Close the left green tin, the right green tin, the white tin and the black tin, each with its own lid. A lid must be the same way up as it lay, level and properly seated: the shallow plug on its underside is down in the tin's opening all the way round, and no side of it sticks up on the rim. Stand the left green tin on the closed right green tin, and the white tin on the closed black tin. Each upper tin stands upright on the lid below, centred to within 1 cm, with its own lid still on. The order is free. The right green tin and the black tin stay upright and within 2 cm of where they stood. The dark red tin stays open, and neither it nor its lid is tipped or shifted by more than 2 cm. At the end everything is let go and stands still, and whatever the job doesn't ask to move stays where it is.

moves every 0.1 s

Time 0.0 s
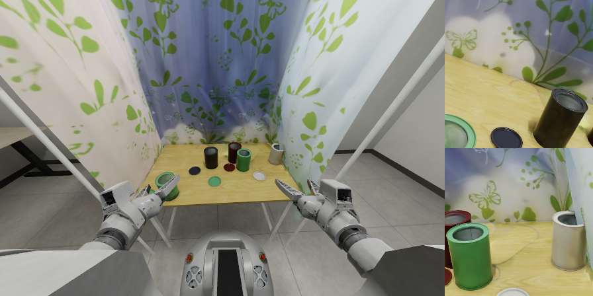C536 R570604334501536593600502499119e550564172 L442602333501535594594467512119e456563170 E500536

R495502508498495499479 L504502507499505504500 E503497
R490504517496490497479 L508503515499510508500
R482503534494482497490 L516502530499518510500e440551535
R475504545492476498500 L522504540498525511500e422563558
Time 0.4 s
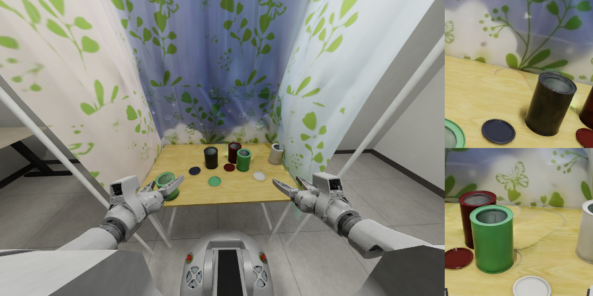C536 R565608341485544588599500517096e561580186 L445606339513540591597477496119e442574180 E500536

R470501557491472497500 L528505550497531512500
R470501563490469495500 L530504556496533512500
R478498559490471493500e592510635 L526502557494532515500
R487497553491475491500 L521501555493531517500
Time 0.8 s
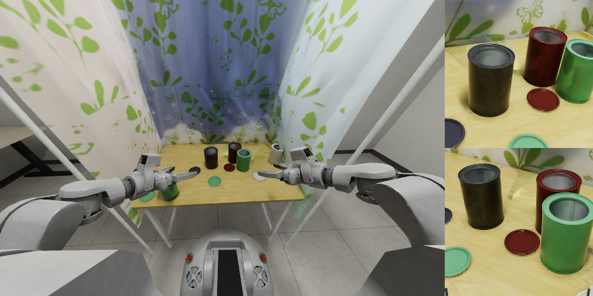C536 R551612360454559567584502555096e593596234 L458611358544553573588489455119e408587219 E500536

R492498540491480489500 L514499547492526518500e426456616
R498497533491484488500 L505498541492520519500e446440605
R503494525490487487500 L497496533491514517500
R508491521490490486500e534441567 L493493530491510514500
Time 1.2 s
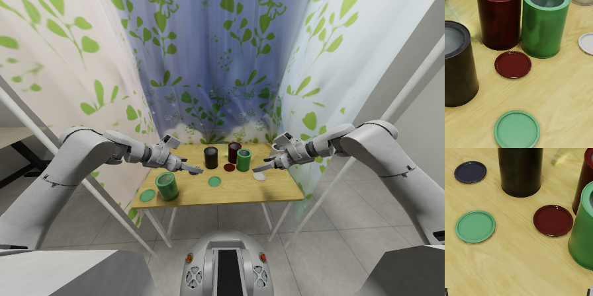C536 R546616368451576543568503573096e610581265 L465615368549573548573497432119e388567259 E500536

R513488516490493485500e536425560 L489490525491505514500
R521485516492495484500 L483486523491502515500
R526478515493498484500 L476482520491498516500e499407554
R522476511494499484500e510417543 L474477518491495516500e508408551
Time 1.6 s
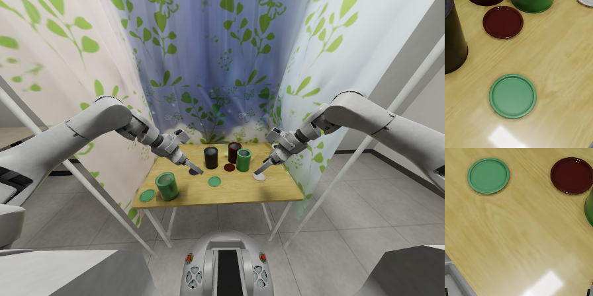C536 R549619366463590524561504579096e619556284 L464619369538587532569496428119e385540281 E500536

R524474508493500483500e502412542 L472474516490493516500e518406550
R526473505492500481500e493406542 L471472514488492517500e530402550
R531471500488501476500e477393548 L467470511484489520500e550393555
R536469495485501472500e458377551 L464467508481487524500e577383558
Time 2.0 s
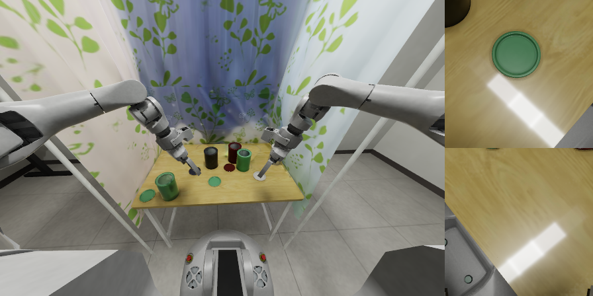C536 R552619361478597508560506580096e615533297 L460620366523596515573493432119e395517297 E500536

R541467494484501469500e443381550 L458464508479485527500e609380556
R547465496485501466500e429389545 L452462510477484529500e643390550
R541467497489500469500e430411535 L450458516480484528500e658415538
R525473498494498476500e437439523 L452454525485485526500e662450526
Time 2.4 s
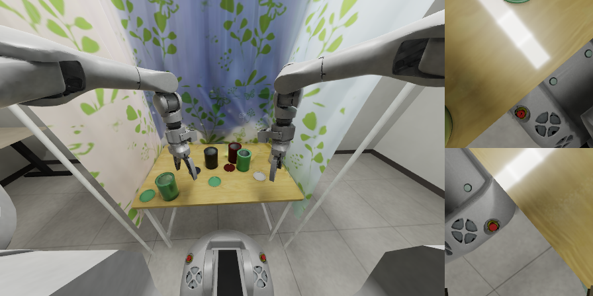C536 R564615353512598487561503579096e598506311 L454621358503599485581489442119e425495313 E500536

R494492490499494490500 L469450536492487521500e646482513
R478513476501492499500 L487452541497490516500e625511506
R469525466504491506500 L517456545505494508500e586509498
R462532461506490510500e521493486 L541462546511498501500e553498492
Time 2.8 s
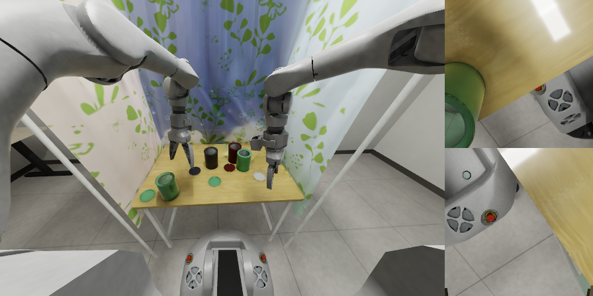C536 R558618346516598491553500585096e594501312 L449610367491597479588498452119e458493316 E500536

R462530465506490511500e519492486 L547475536514502496500
R465523473506491510500 L539486525513502493500
R474516479504494508500 L527488520511501494500
R483513482502496506500 L519490515508501496500e503482490
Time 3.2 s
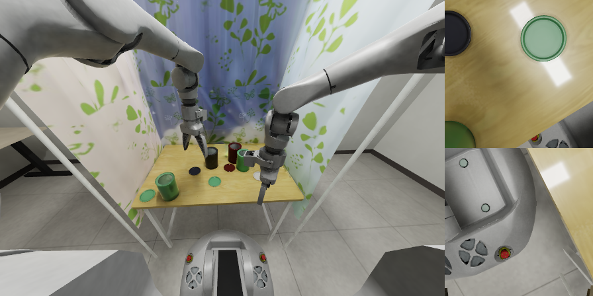C536 R544629333502600500542499591096e601500307 L466603379499600498587500451119e460485312 E500536

R492508489500498503500 L510493508504501498500e508490493
R498504495 L506495504
R500502499 L503498500
R500502499
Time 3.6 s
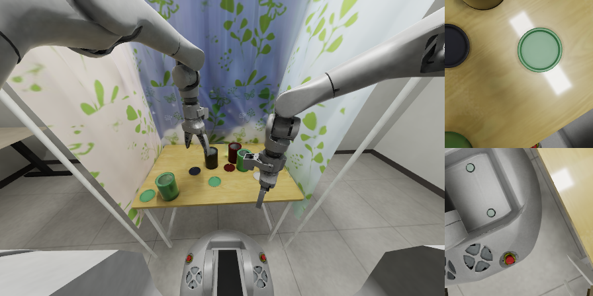C536 R542630332500600500541500591096e602501307 L468602380500600500586500450119e462484311 E500536

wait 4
B504503502
B508506504
B512509505
B515511506
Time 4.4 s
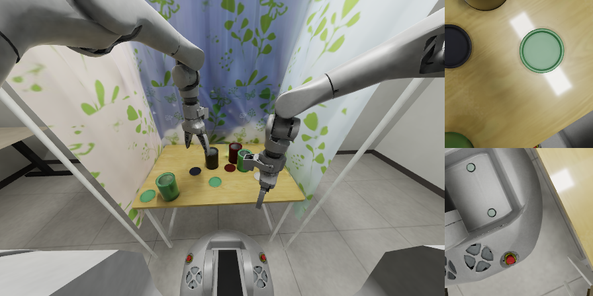C536 R542630332500600500541500591096e602502308 L468602380500600500587500450119e461483311 E500536

B517513506
B518513506
B518513506
B519513506
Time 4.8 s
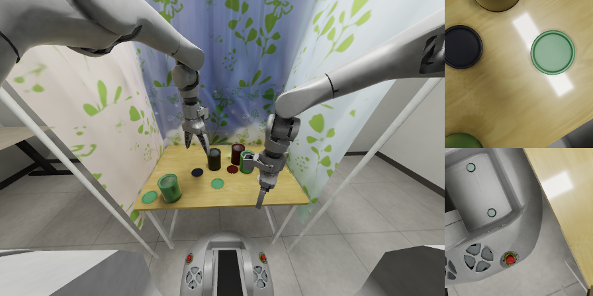C536 R543629332500600500540500592096e603501309 L468601380500600500587500451119e463482310 E500536

B518513506
B518513506
B518513506
B518513506
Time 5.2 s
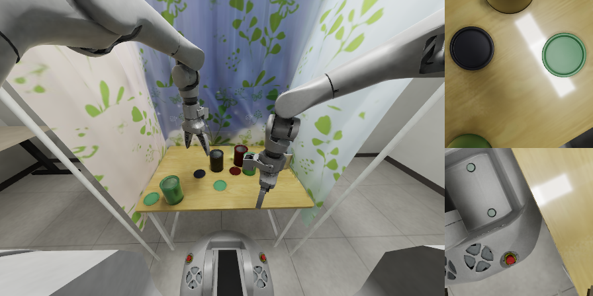C536 R542628335500600500540500592096e603500311 L468600383500600500587500451119e462481313 E500536

B518513506
B519513506
B519513506
B519513506
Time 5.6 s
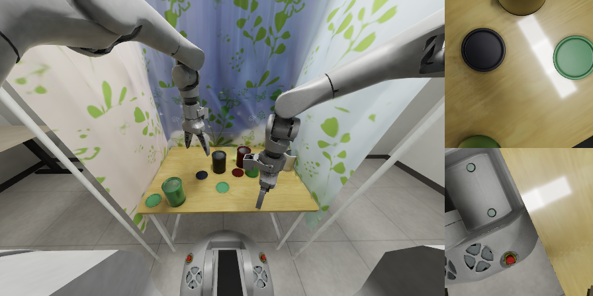C535 R543627335500600500540500592096e603498311 L468599382500600500587500451119e462480313 E500536

B518513506
B518513506
B518513506
B518513506
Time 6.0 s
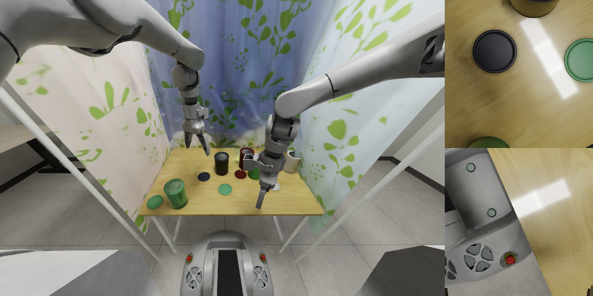C535 R542629336500600500539500592096e603501313 L467601383500600500588500452119e462482313 E500536

B518513506
B518513506
B518513506
B519513506
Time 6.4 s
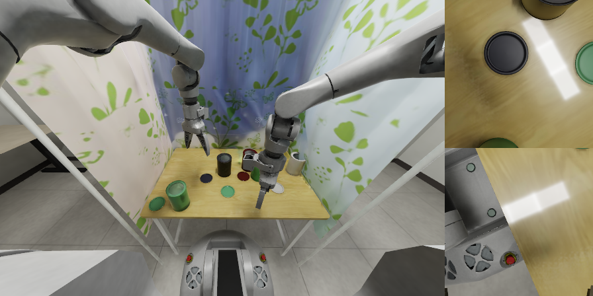C536 R543629337500600500540500592096e603501313 L469601385500600500587500451119e463483315 E500536

B519513506
B519513506
B519513506
B518513506
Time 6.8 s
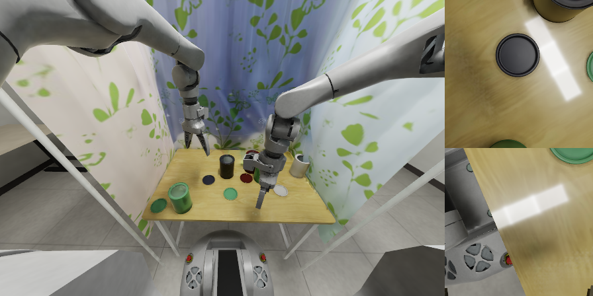C535 R540628336500600500541500591096e600500312 L466600384500600500587500450119e459481315 E500536

B518513506
B518513506
B518513506
B518513506
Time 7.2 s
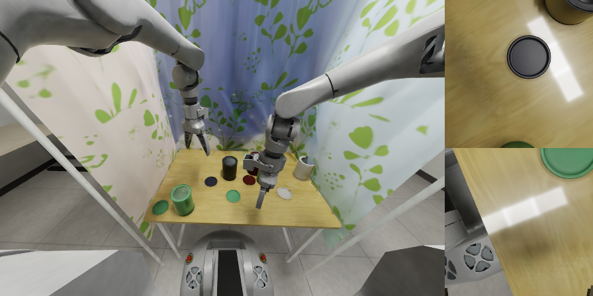C535 R545626335500600500540500592096e605498311 L470598382500600500587500451119e465479313 E500536

B518513506
B518513506
B519513506
B519513506
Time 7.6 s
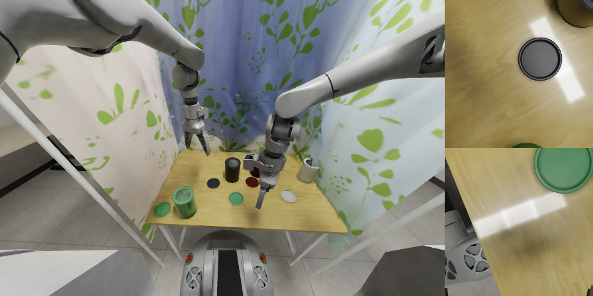C535 R543628334500600500540500592096e604500311 L469600382500600500587500451119e463481312 E500536

B519513506
B519513506
B518513506
B518513506
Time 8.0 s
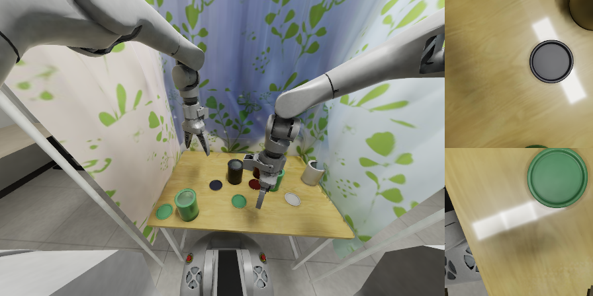C536 R541629335500600500540500591096e601501311 L467601383500600500587500450119e461483313 E500536

B518513506
B518513506
B518513506
B518513506
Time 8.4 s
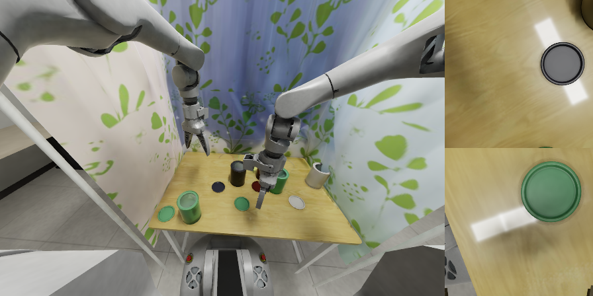C535 R540628335500600500541500591096e600499311 L466599383500600500587500450119e459481314 E500536

B519513506
B519513506
B519513506
B519513506
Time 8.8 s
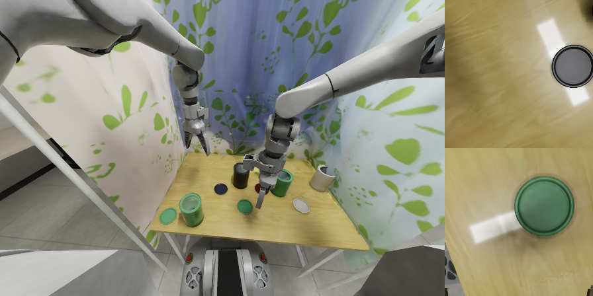C535 R542630336500600500540500592096e602502312 L467602383500600500587500451119e461484314 E500536

B518513506
B518513506
B518513506
B518513506
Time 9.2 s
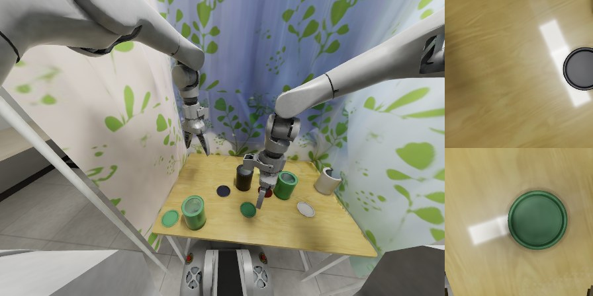C536 R540631334500600500539500592096e601503311 L466603382500600500587500452119e460484312 E500536

B518513506
B519513506
B519513506
B519513506
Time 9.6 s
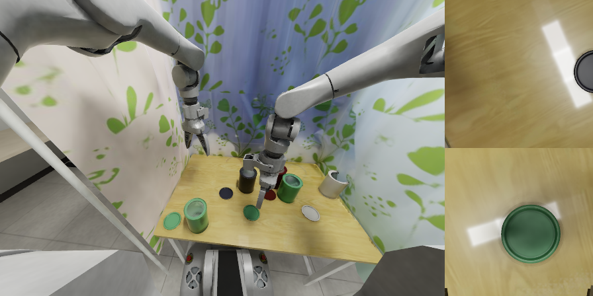C536 R546628332500600500541500591096e606500308 L472600381500600500587500450119e465482312 E500536

B519513506
B514510504
B510507502
B506504501
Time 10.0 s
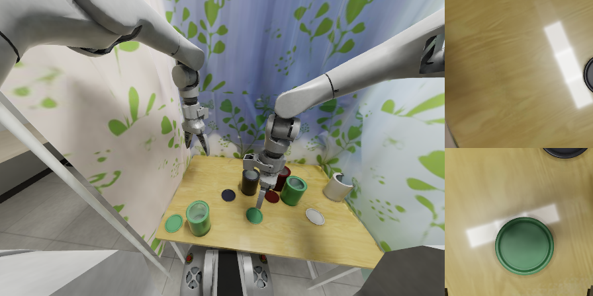C536 R542631334500600500540500592096e602502310 L467602381500600500587500451119e461484312 E500536

hold
hold
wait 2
R500509501
R501519501
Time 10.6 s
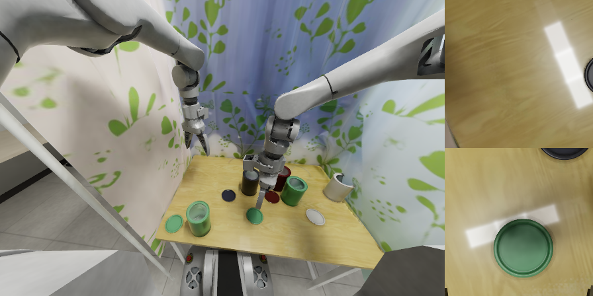C536 R543633333500600500541500591096e602505309 L469603382500600500587500450119e462484312 E500536

R501536502
R500548502
R500559500
R500563499e496551508
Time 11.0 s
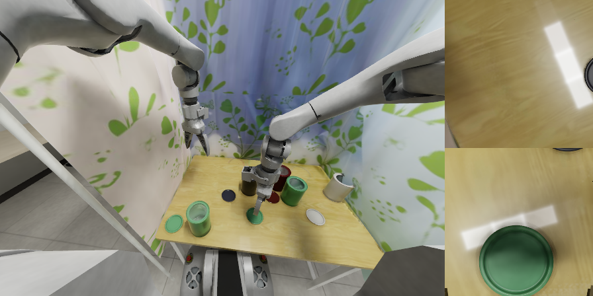C536 R543652336500600501541499591096e600516313 L469603382500600500587500450119e462484312 E500536

R500557498e497548505
R499549496
R497535498
R498525498
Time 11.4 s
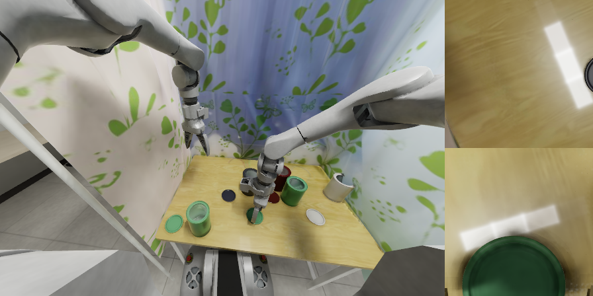C536 R543669336500600500541500591096e598529314 L469603382500600500587500450119e462484312 E500536

R500513498
R500505498
hold
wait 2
R500505500501501500500
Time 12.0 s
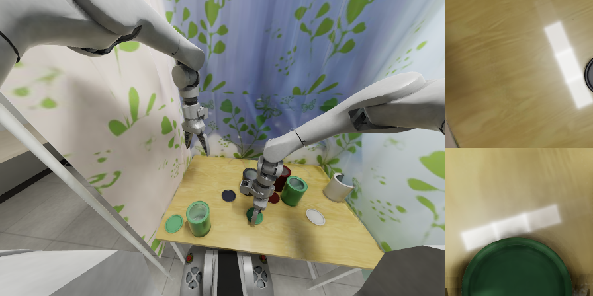C536 R543672335500600500541500591096e598532314 L469603382500600500587500450119e462484312 E500536

R500509500
R500509498
R500507498
R501504500
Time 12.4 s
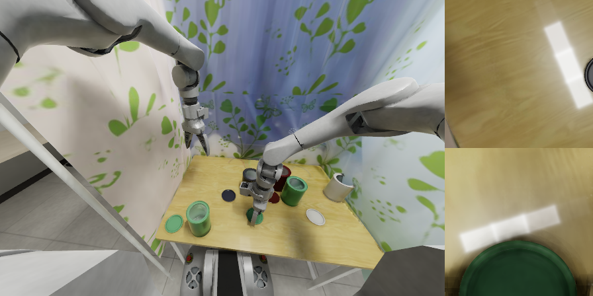C536 R543675335500600501542499591096e597533314 L469603382500600500587500450119e462484312 E500536

hold
hold
hold
hold
R500500500500500500463
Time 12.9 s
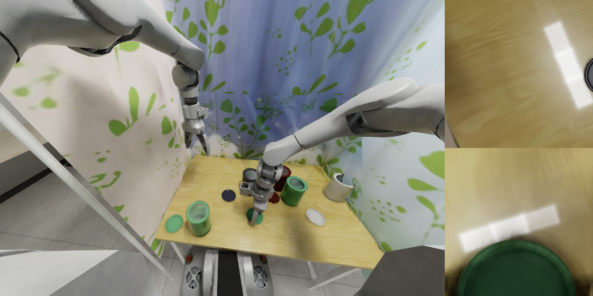C536 R543675335500600501542499591096e597534314 L469603382500600500587500450119e462484312 E500536

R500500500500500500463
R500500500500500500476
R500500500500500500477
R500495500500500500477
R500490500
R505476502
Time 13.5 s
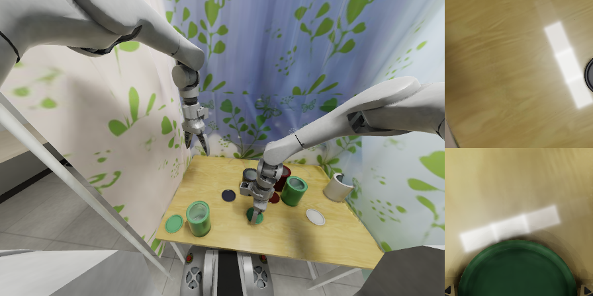C536 R543673335500600500542500591084e599532314 L469603382500600500587500450119e462484312 E500536

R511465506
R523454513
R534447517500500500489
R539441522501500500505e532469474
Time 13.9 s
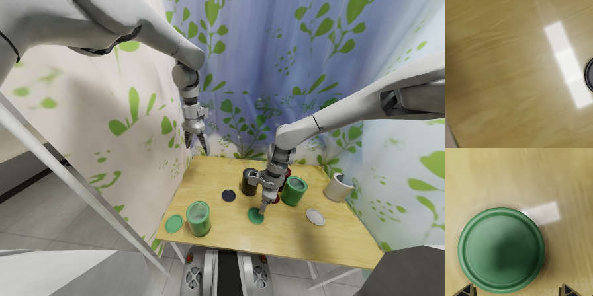C536 R551659337500600499541501591057e605522310 L469603382500600500587500450119e462484312 E500536

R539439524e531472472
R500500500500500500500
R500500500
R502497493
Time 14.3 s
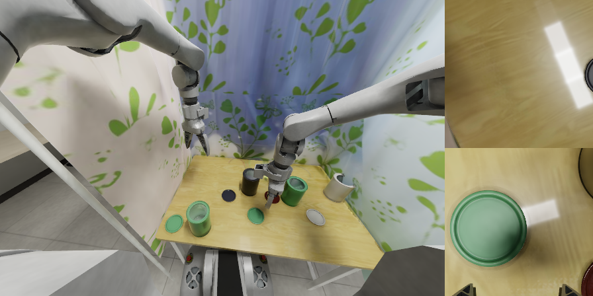C536 R558650340500600499540501591058e610519306 L469603382500600500587500450119e462484312 E500536

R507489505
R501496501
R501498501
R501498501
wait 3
